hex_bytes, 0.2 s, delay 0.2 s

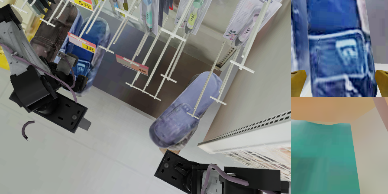R 510 680 50, 40 56 72, 87 2 -50, 94. L -290 1344 335, 28 85 45, 90 -7 -42, 93. Camera 1477, 0 98 18, 100 0 0

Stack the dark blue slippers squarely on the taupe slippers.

8008008008008008000008077F3810807809816000
